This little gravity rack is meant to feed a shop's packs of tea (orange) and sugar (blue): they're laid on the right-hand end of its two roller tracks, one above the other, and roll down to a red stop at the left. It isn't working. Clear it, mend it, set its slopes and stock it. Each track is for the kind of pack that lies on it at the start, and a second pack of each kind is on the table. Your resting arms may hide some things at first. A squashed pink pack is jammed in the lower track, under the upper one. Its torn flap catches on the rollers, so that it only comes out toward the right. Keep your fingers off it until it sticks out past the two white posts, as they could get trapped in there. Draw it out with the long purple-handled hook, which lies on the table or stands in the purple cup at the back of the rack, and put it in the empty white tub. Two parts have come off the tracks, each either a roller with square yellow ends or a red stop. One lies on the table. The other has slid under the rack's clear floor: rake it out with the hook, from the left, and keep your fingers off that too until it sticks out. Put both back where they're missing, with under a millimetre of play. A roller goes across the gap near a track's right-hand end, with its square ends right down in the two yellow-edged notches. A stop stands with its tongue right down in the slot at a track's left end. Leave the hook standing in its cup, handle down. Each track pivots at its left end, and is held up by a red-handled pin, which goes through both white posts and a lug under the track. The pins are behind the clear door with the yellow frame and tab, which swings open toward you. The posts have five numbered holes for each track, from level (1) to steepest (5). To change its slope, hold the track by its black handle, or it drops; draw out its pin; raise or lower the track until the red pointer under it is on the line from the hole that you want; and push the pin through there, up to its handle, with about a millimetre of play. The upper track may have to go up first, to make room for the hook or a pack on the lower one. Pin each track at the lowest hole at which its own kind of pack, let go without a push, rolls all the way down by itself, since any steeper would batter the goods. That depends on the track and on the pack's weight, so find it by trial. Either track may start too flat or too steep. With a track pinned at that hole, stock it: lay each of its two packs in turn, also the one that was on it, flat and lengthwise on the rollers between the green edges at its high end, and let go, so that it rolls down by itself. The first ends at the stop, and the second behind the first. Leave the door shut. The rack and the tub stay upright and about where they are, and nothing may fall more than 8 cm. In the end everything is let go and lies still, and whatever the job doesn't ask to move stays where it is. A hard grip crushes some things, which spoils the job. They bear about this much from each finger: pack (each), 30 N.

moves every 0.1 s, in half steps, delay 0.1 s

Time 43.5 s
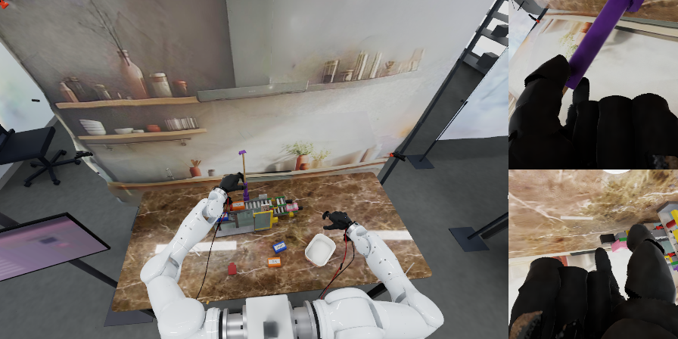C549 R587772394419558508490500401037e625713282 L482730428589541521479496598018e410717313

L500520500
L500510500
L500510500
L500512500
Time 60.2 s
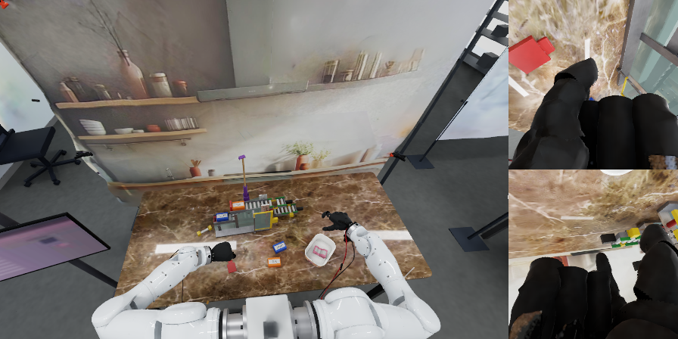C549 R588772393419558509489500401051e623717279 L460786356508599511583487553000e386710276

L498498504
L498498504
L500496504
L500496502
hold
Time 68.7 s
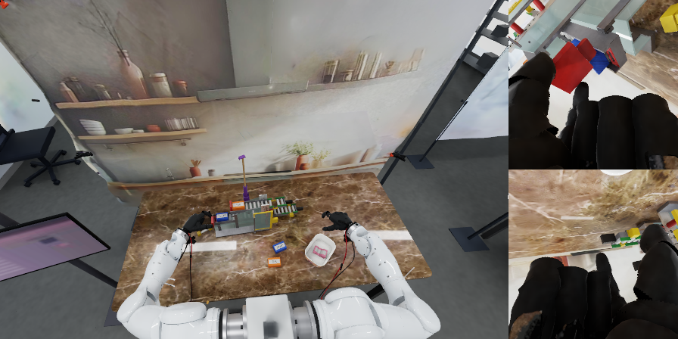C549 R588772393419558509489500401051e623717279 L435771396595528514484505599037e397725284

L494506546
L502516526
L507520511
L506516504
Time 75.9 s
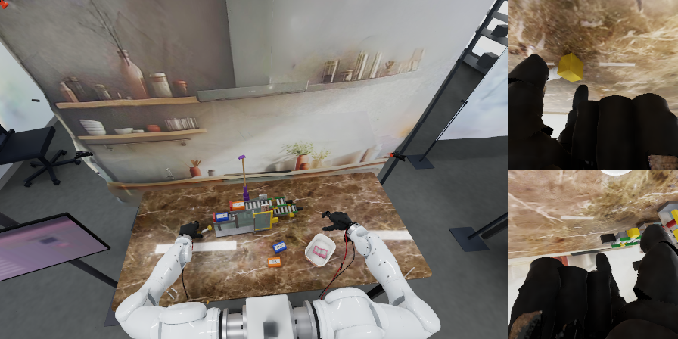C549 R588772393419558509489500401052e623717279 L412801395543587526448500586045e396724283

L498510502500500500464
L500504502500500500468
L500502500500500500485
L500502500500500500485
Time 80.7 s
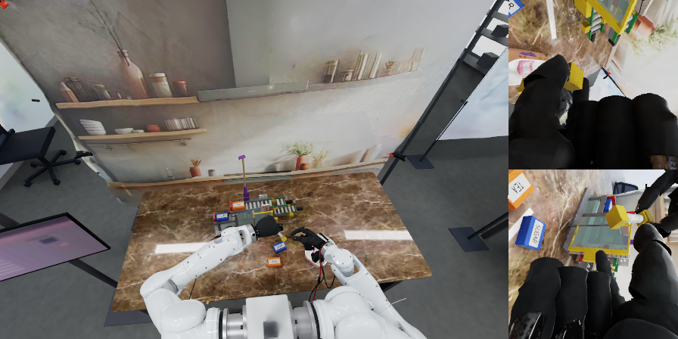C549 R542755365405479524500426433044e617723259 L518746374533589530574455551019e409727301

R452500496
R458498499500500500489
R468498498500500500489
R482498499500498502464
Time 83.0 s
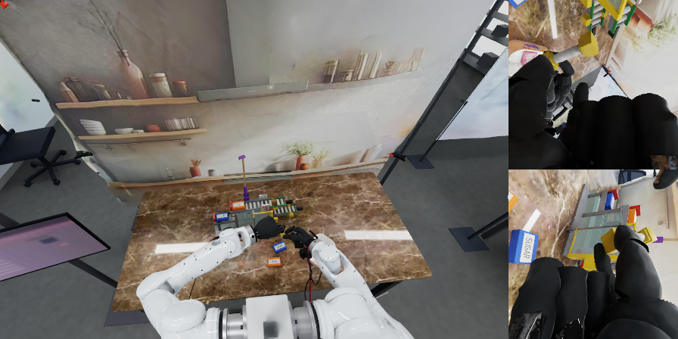C549 R531755371409484538491417445020e609733266 L518738368533590529574456551039e406726299

R476456608460536501490 L464498497496492494500
R477470611460538501490 L437514507489486487500
R481500613458538497490 L401536514479478482500
R482520623450542494490e441474666 L382542517478472476500
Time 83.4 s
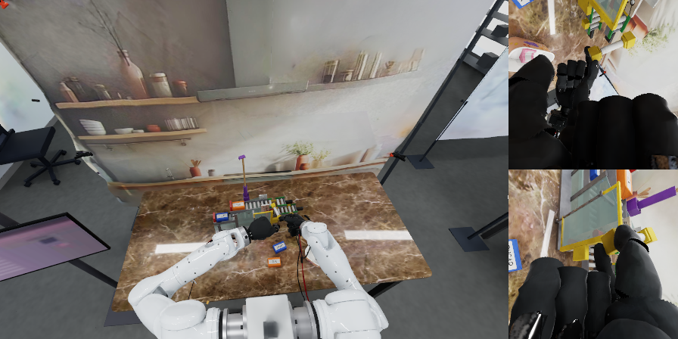C549 R527749388420495560484406471020e597742285 L512737367537589528569454556039e402724295

R483528615452538494490e428472649 L370550516476470478500
R484526603458534495490e430466627 L369552514474470478500
R489516565480518496490 L368550518476470478500
R496512532 L368552516476470478500
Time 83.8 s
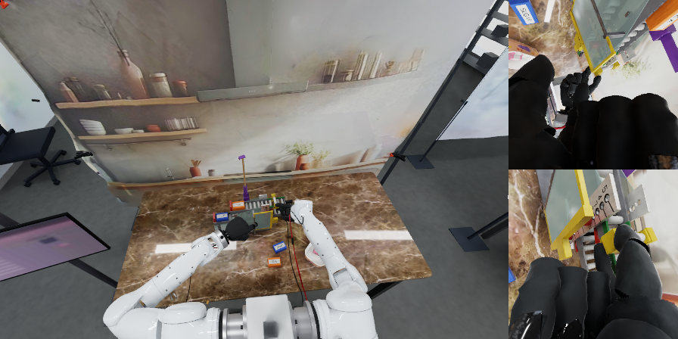C549 R524754409439518577479402506020e586737312 L485745370551584520544455577039e390717278

R499510510e525478516 L368550516474470478500
R498504502e535472515 L368550516473470480500e483470459
R504500502 L371548514475472480500e487476465
L371548514476472478500
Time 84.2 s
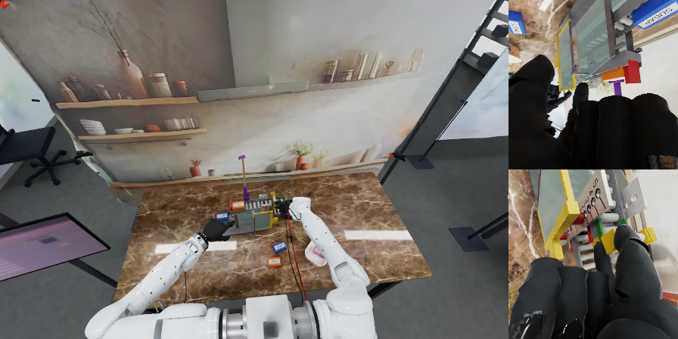C549 R524756412440519578479403508020e588733316 L460754374562577517519465591039e385709270

Re525478510 L369548514476472478500
Re533472513 L371546514476470478500
R504502500 L371546514476470478500
L371544514476472478500
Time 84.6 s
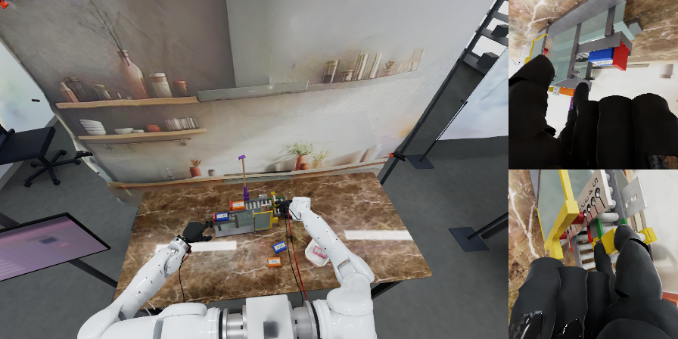C549 R524756412440519577479403508020e591730317 L439762376571569517498478598039e384706266

Re527472512 L387538513479476480500
Re533464517 L407530511483480485500
R504500502 L433520509489486489500
L451512508493488491500
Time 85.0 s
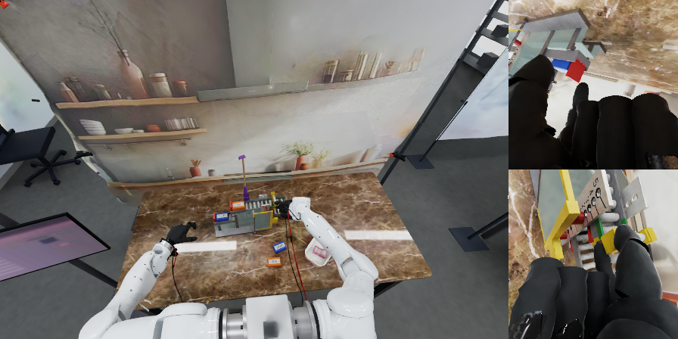C549 R524756412440519577478403508020e594727319 L415770379578560520478497597039e384707266

L475504506496494496500
Re517480507 L490500503
Re515482507 L498498502
R504500500
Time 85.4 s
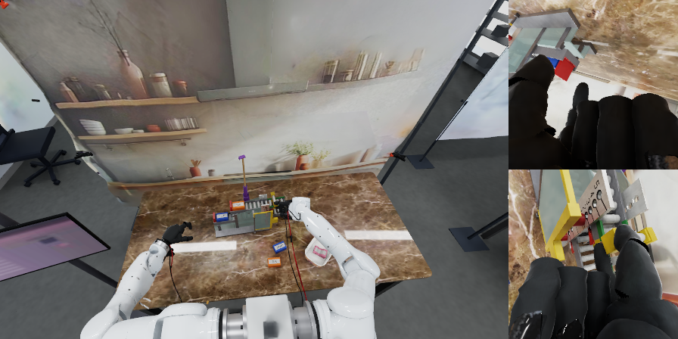C549 R524756412440519577479403508020e595725320 L411771379579558521474500597039e385708267

hold
hold
hold
hold
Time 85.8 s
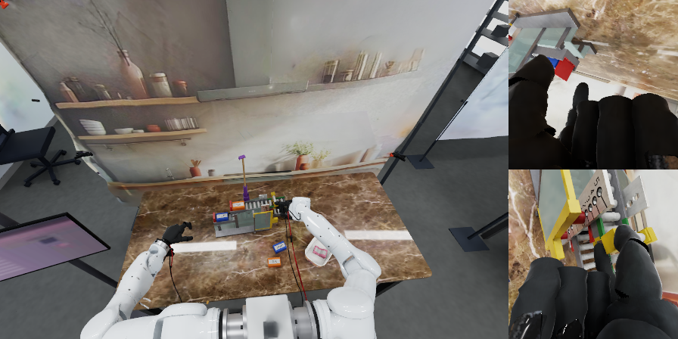C549 R524756412440520577479403508020e596724320 L411771379579558521474500597039e385708267

hold
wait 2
R500502500502498498490
R502506500502496496490
R504508498500496496490
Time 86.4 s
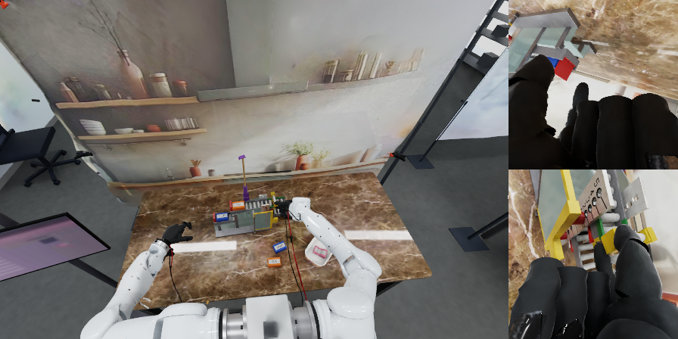C549 R524756412439519577478403507020e596724320 L411771379579558521474500597039e385708267

R504508500500496496490e513482507
R504506496e516480505
R505504492
R501508492506500500490
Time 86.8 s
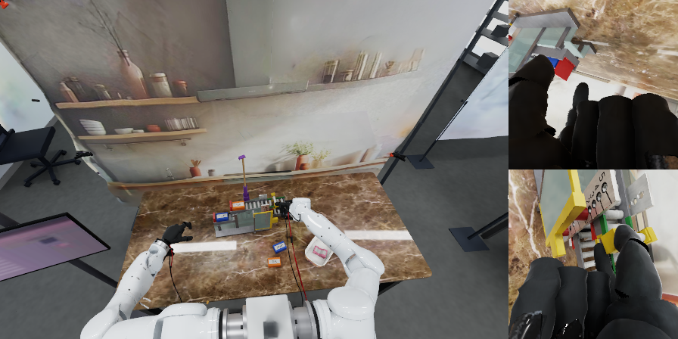C549 R525757411438520576476403506020e599722320 L411771379579558521474500597039e385708267

R500512496512500501490
R500516494512500501490
R498514494512500501490
R498510496506498500490
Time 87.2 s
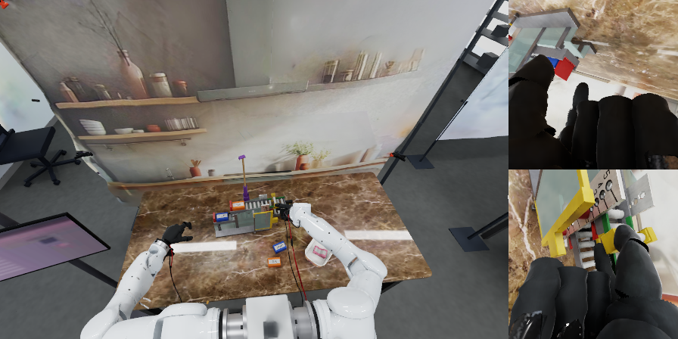C549 R525759411438513578477403498020e600723318 L411771379579558521474500597039e385708267

R496508496
R496504500500500502490
R494504500
R496504500497500512490
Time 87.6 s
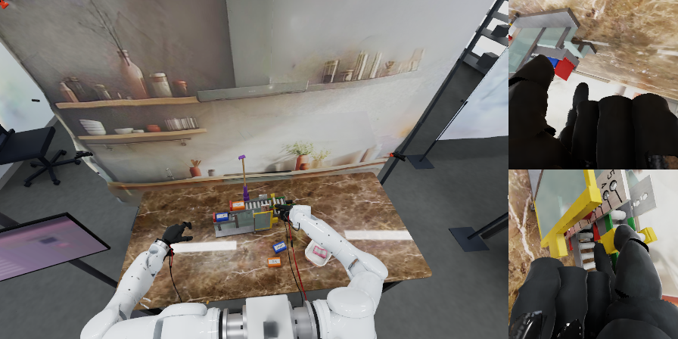C549 R524760410438511578478402497020e601723317 L411771379579558521474500597039e385708267

R498504500496500522490
R502506500496500524490
R502508498494500524490
R502508498495502516490
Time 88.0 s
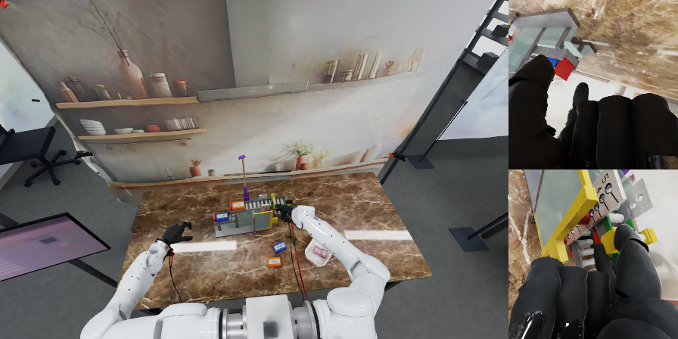C549 R524760410437505577490401499020e602724315 L411771379579558521474500597039e385708267

R502510500497502508490
R502506500
R502504500
hold
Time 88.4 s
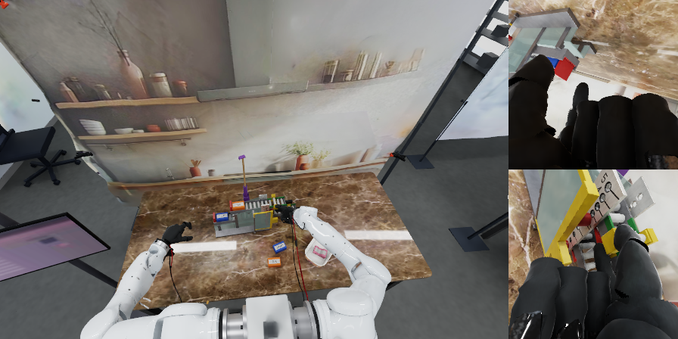C549 R524761410437502578498400501020e603724313 L411771379579558521474500597039e385708267

hold
R500508500
R500514500
R500518500
R500518500
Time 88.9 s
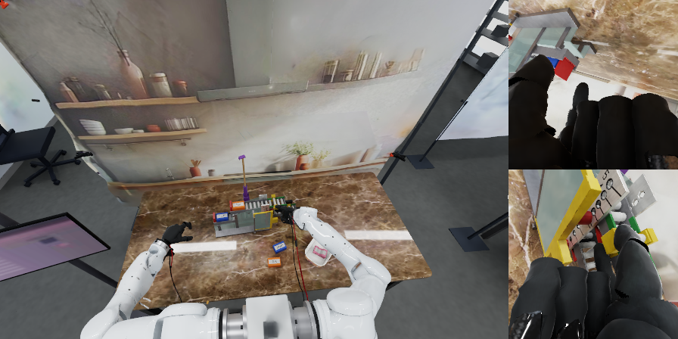C549 R524762410437502578498400501020e603725313 L411771379579558521474500597039e385708267

R500518498
R500518498
R498514500
R498508500
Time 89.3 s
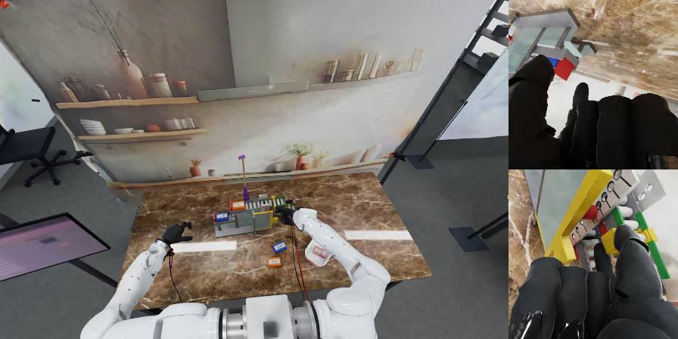C549 R524765410437502578498400501020e603725313 L411771379579558521474500597039e385708267

hold
hold
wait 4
R500502498500500500521
R500502498500500500521
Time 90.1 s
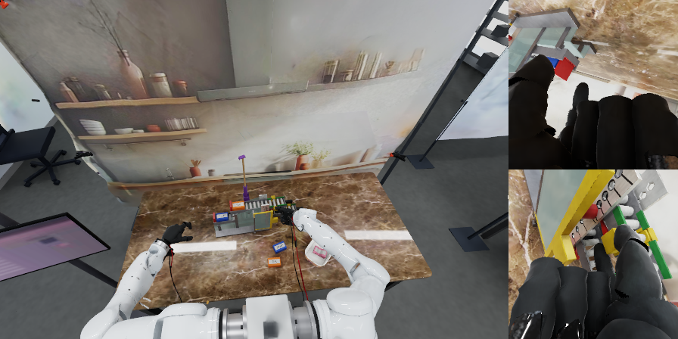C549 R524766411437502578498400501020e602725313 L411771379579558521474500597039e385708267

R513500491500500500515
R527494486
R537490483
R536490481
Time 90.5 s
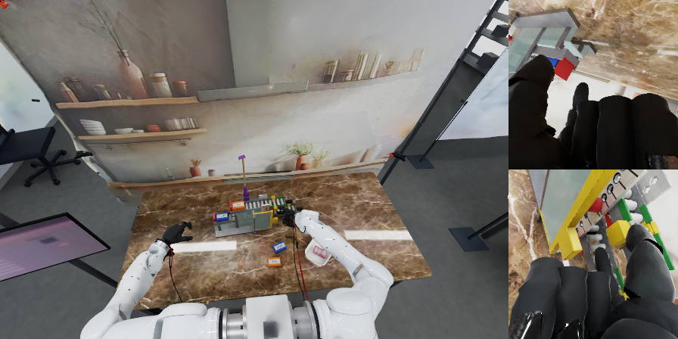C549 R527766408437502578498400501035e605725311 L411771379579558521474500597039e385708267

R527490484
R519492489
R512496495519500493500
R508502499535498485500
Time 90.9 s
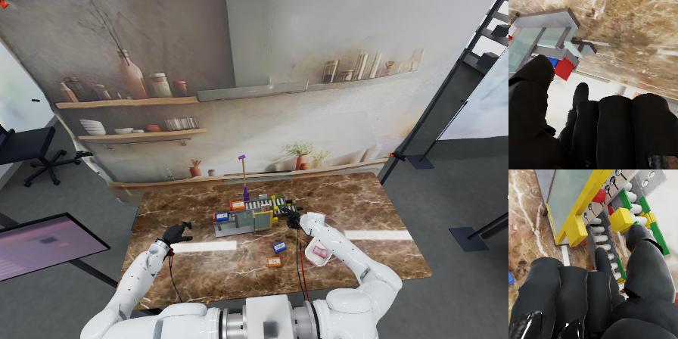C549 R533765406438501578496400498035e610723307 L411771379579558521474500597039e385708267

R503514488548494476500
R503516488560494471500
R503520484563494469500
R503524484563494469500
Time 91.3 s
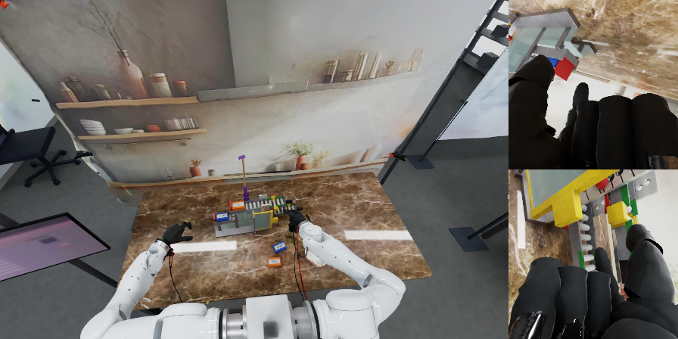C549 R535766406434482573478412458035e611724302 L411771379579558521474500597039e385708267

R505526488563494469500e479532480
R507528490561496469500e471536486
R513528493547480464500
R512528495532464454500
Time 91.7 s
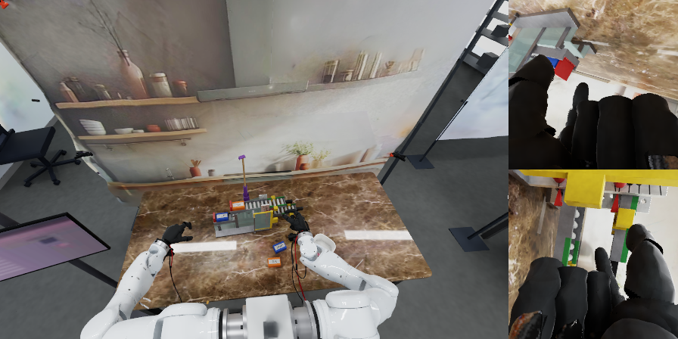C549 R535769403423469555466447422035e608729300 L411771379579558521474500597039e385708267

R520516504528458450500
R518512503526456450500
R520514502526456448500
R520516502526454448500
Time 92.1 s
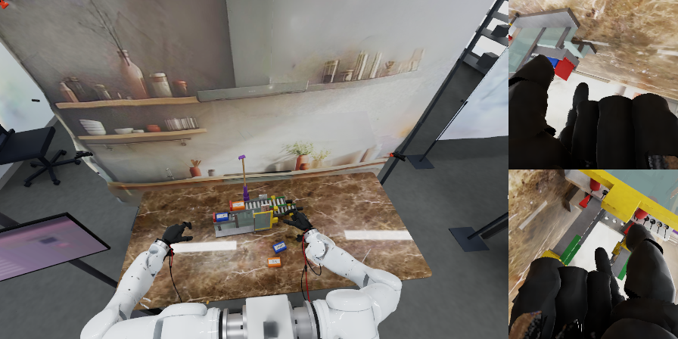C549 R536774402403493522480476405036e611724304 L411771379579558521474500597039e385708267

R514512503524454448505
R510508507526456448505
R504500506521466462500
R500496506514476473500
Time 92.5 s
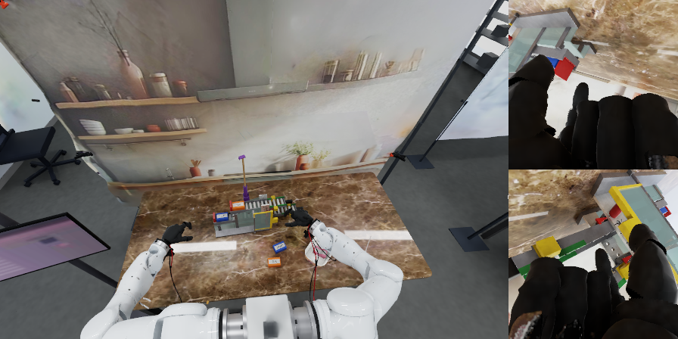C549 R538778401405529491508496400039e612718310 L411771379579558521474500597039e385708267

R490494503509488487500
R484492503
R486496499
R494496500
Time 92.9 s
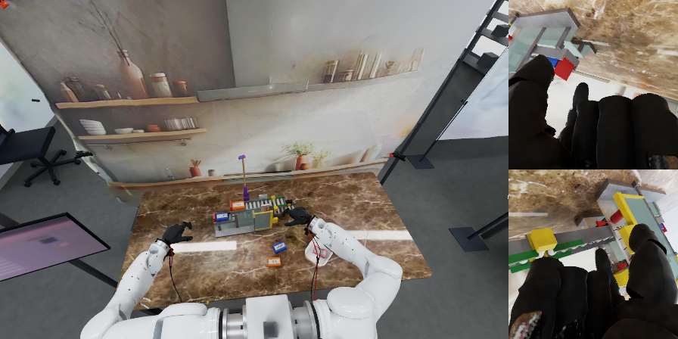C549 R537778401409538486516500401039e611717312 L411771379579558521474500597039e385708267

hold
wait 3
R482498499
R466498495
R447496490
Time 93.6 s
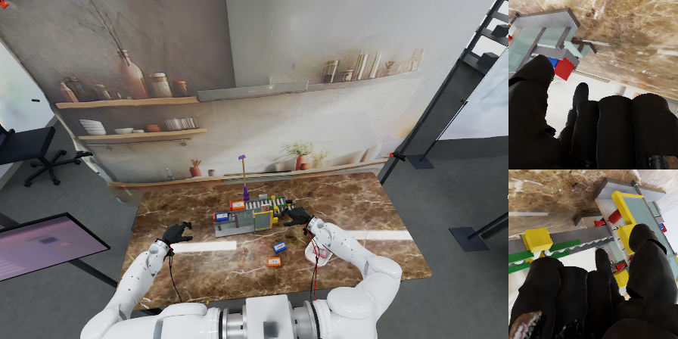C549 R534777401408538486515500401039e611717312 L411771379579558521474500597039e385708267

R439498487
R458500471
R487500459
R506502454500498502500
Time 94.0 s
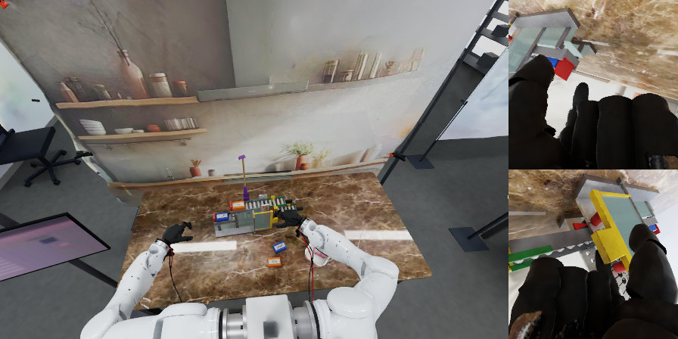C549 R525777398408537486516501401039e609719312 L411771379579558521474500597039e385708267

R506502450
R501504438502498504500
R496504427504498504500
R482504418502498504500
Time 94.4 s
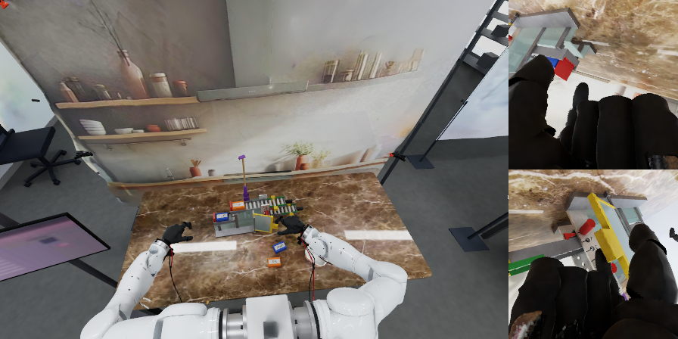C549 R526777387408536486516503401039e615717306 L411771379579558521474500597039e385708267

R470504417502498504500
R456504420504496506500e504514468
R450504426504496506500e498522474
R439500439502498506500
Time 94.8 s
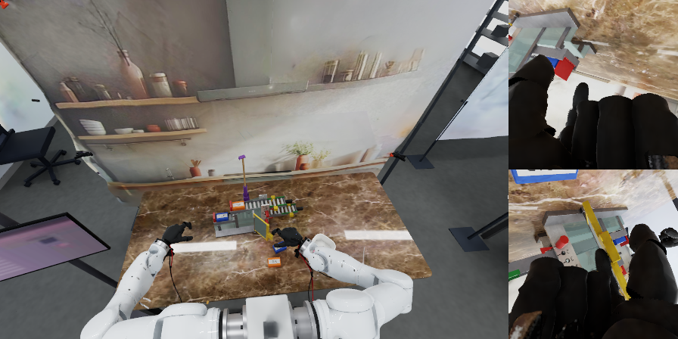C549 R519778371407533485518506402039e617718301 L411771379579558521474500597039e385708267

R430500446502498506500
R421500458503498508500
R418500468504498506500
R417500482504498506500
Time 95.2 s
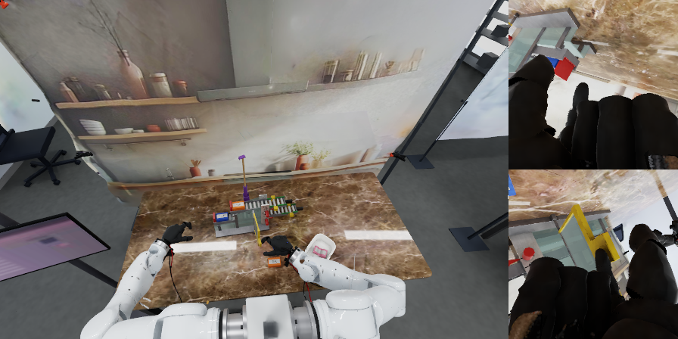C549 R507778362406530485518509402039e614723299 L411771379579558521474500597039e385708267

R418502494502498506500
R431502505502498504500
R445502512
R461502515
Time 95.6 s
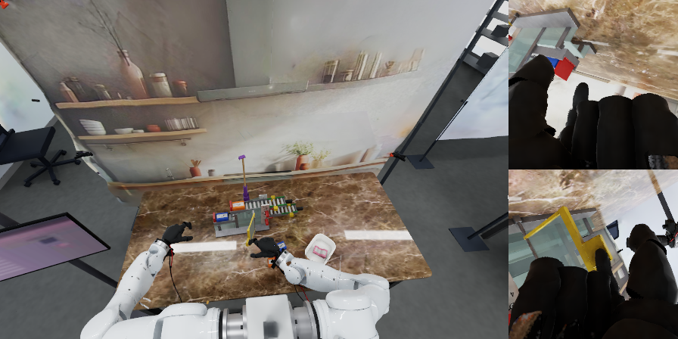C549 R490778361405527484519512403039e604732302 L411771379579558521474500597039e385708267

R469502512502500502500e472520502
R479502510e480516498
R485502507
R494500506
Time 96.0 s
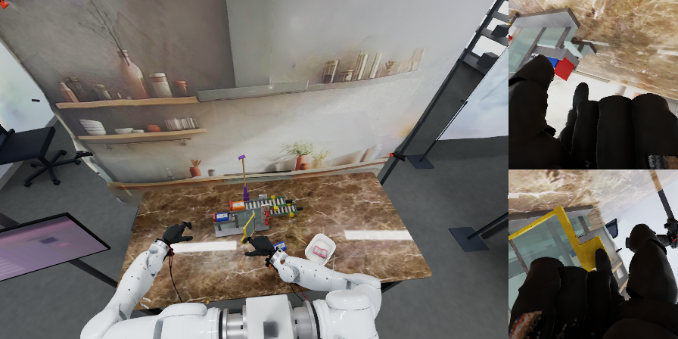C549 R484778362405526485519513403039e598735303 L411771379579558521474500597039e385708267

hold
hold
hold
R515496489 L524496522497502516500
R528492474 L547494546493504534500
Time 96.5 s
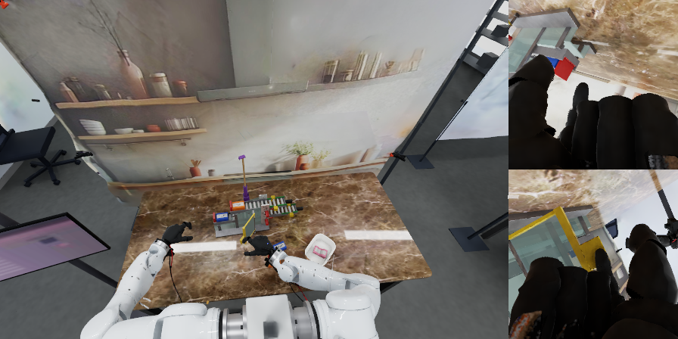C549 R484778362405526484519513403039e599734303 L411772380577560521474500597039e385709268

R563492485498504496500 L583482573492508548509
R590492503497506492500 L600480588490510557509
R614492529497510490500 L615468597492512558509
R621490537497510490500 L613466601492512558506
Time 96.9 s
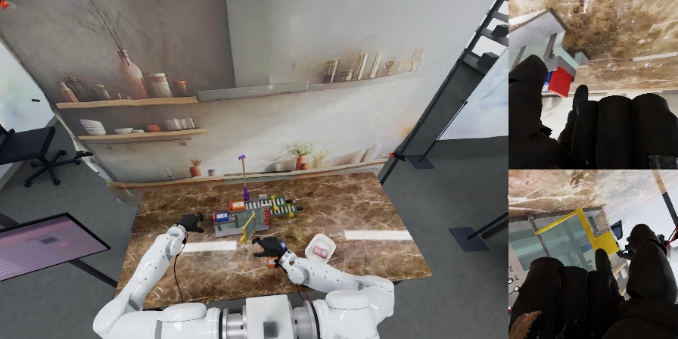C549 R498777362405529487516511402039e609728299 L425773393548587510478501598048e389714278

R625490542497512488500 L594478581494510546505
R625490544497512486500 L569488562496506532500
R625490544497510486500 L532508531497502516500
R627490546497512488500e538446475 L513514511
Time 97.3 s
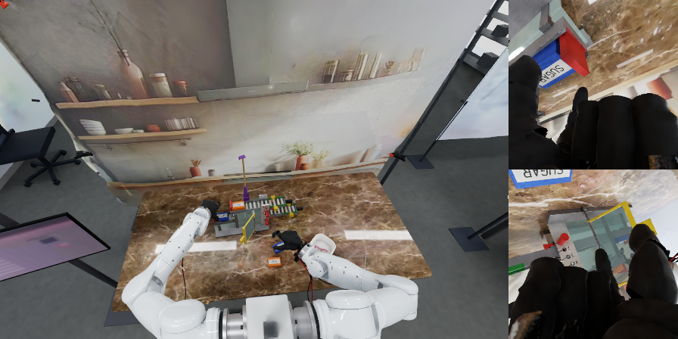C549 R524776370408538494509507401039e620716296 L441770407521598503484500599054e399719297

R627490546495512488500e532450474 L496516500
R629492544495512486500 L498508498
R629492546497512486500
R629492546497512486500
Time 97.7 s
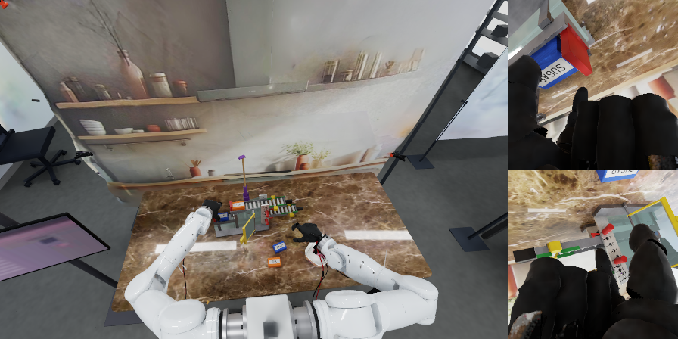C549 R546774378411545499503504400039e626706292 L441772408520598503484500599054e400720299

R631492548497512486500
R631490548497514486500
R613492541497512488500
R594492535497508490500
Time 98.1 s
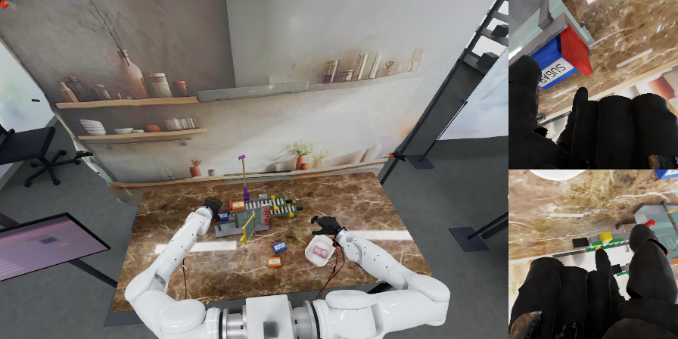C549 R575773388416554506493501400039e629698291 L441772408520598503484500599054e400720299

R566494525498506494500
R551494520500506496500
R525498508
R510498503
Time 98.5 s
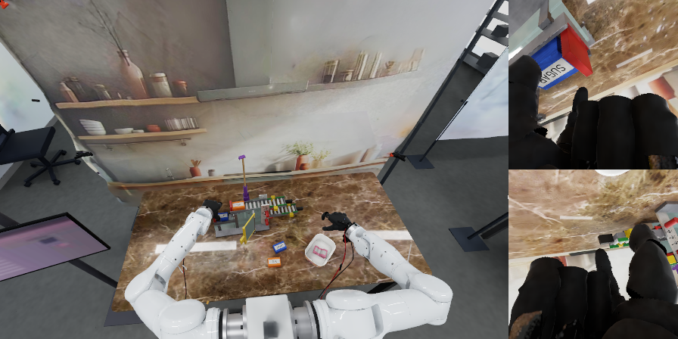C549 R587772393419558509489500401039e630697291 L441772408520598503484500599054e400720299

hold
hold
L502512502
L502524504
L502534500
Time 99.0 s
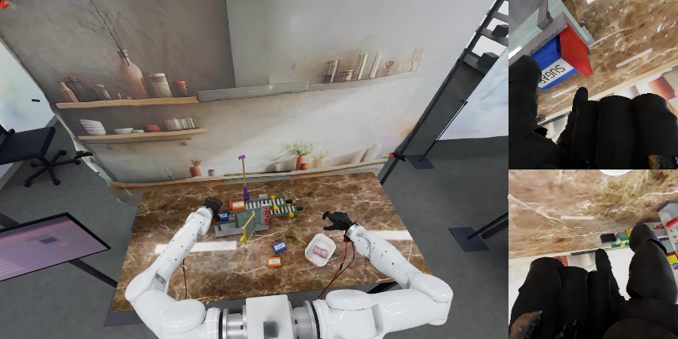C549 R588772393419558509489500401039e630697291 L441773408520598504484500599054e401720299

L500536498
L500530498
L498524498
L500514498498502500460
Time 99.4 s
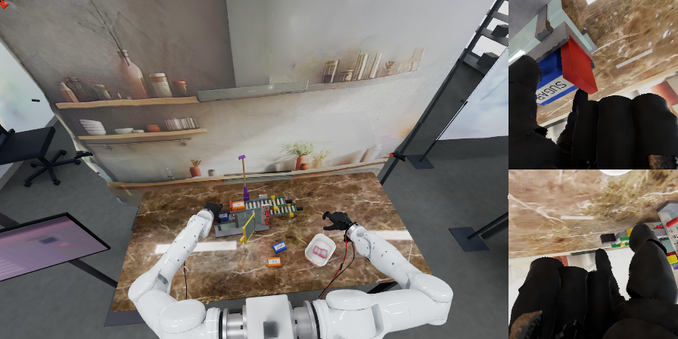C549 R588772393419558509489500401039e630697291 L441779408520598504484500599054e402722299

L500508498498502500460
L500504500500500500465
L500502500500500500465
L500502498500500500465
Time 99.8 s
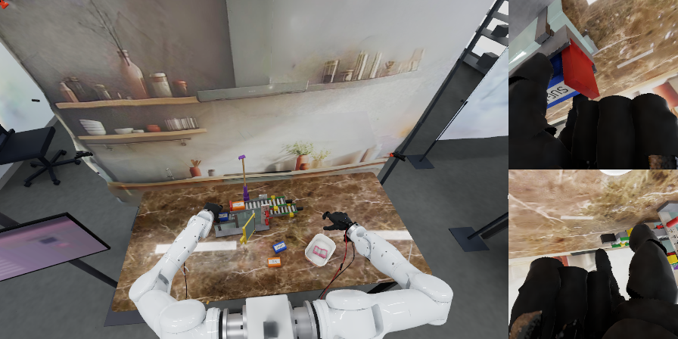C549 R588772393419558509489500401039e630697291 L441780408520598503484500599039e402722299

L500504498
L500502498
L498502498
hold
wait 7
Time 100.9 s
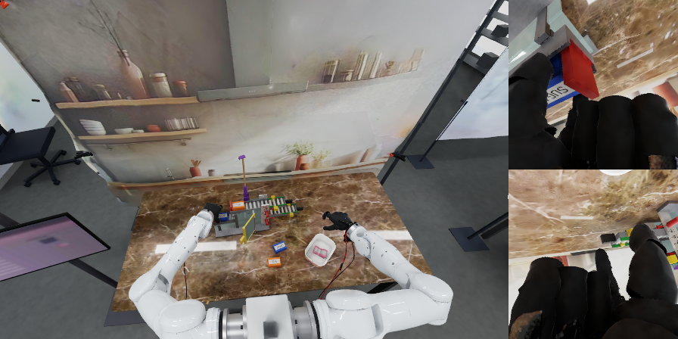C549 R588772393419558509489500401040e630697291 L441780408520598504484500599039e402722299

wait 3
L510502501
L518500503
L526500504
L528500504
L522500504
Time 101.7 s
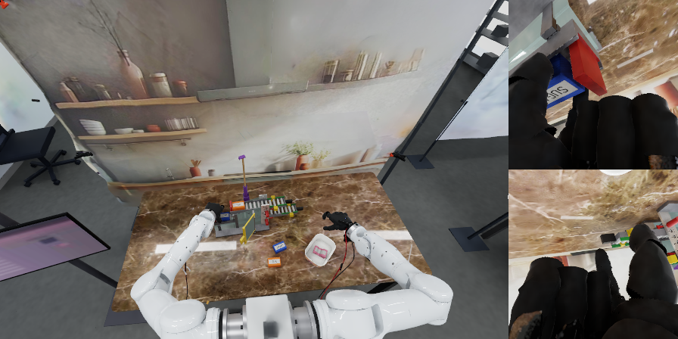C549 R588772393419558509489500401040e630697291 L444780409520598503484500599039e404723300

L516500503
L508500501500500500527
L506500500500500500527
L504500500500500500521
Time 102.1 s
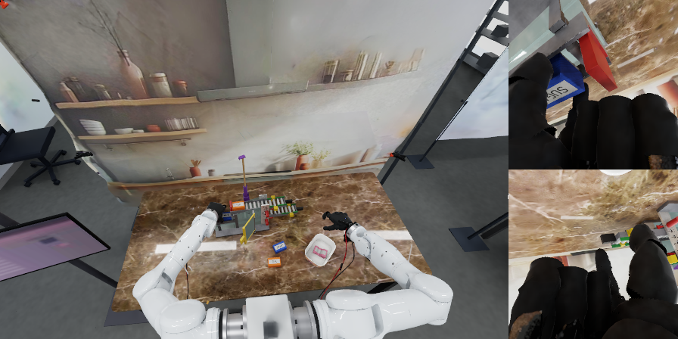C549 R588772393419558509489500401040e630697291 L446781409520598503484500599048e405723301

L504492506
L503490508
L503490508
L502492506
